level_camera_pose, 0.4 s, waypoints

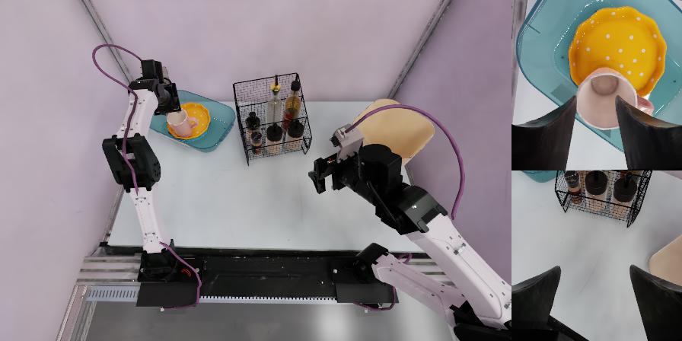R 172 577 353, -42 43 80, 88 0 47, 85. L -351 688 690, -13 76 63, 98 0 21, 46. Camera 849, -2 86 51, 100 3 0
R543644338458543580588500547085 L412672422487576563598500521046

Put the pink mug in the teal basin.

R543644338457544579588500548085 L412657406487575565598500520046
